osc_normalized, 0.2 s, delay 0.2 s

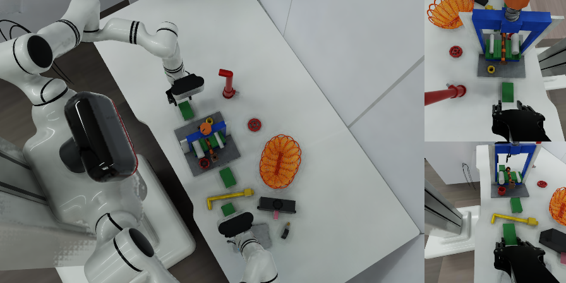R 247 -244 26, 5 49 -87, 99 -10 0, 36. L 300 182 46, -2 -15 -99, -99 10 0, 46. Camera 144 -314 1347, 13 24 -96, 87 -49 -1

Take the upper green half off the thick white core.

[0.000, 0.005, -0.002, 0.000, 0.000, 0.000, 1.00, 0.000, 0.000, 0.000, 0.000, 0.000, 0.000, -0.69]
